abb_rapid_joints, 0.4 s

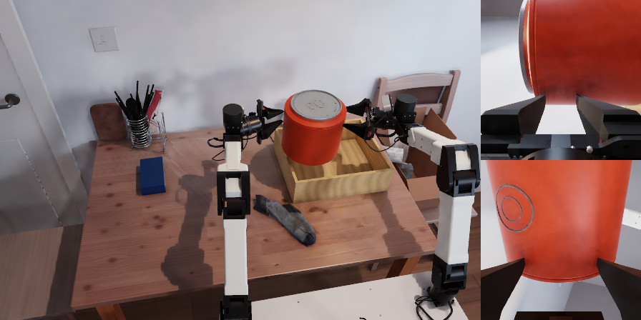R joints -3 120 95 17 -73 -7, 524 -160 288, 33 94 -1, -94 33 2, 88. L joints -10 138 122 16 66 -90, 576 50 279, 26 -97 0, -2 0 -100, 40. Camera -455 370 1113, 71 -13 -69, -18 -98 0
T_ROB_R: MoveAbsJ [-2.8,120.0,95.3,17.3,-72.8,-6.6], vmax, fine, tool0;
T_ROB_R: g_MoveTo 87.8;
T_ROB_L: MoveAbsJ [-10.0,137.5,122.3,15.5,66.2,-89.8], vmax, fine, tool0;
T_ROB_L: g_MoveTo 39.6;

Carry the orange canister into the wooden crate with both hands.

T_ROB_R: MoveAbsJ [-5.4,124.1,96.7,21.4,-80.3,-8.5], vmax, fine, tool0;
T_ROB_L: MoveAbsJ [-17.4,150.8,142.3,13.6,68.9,-89.7], vmax, fine, tool0;
T_ROB_L: g_MoveTo 37.5;
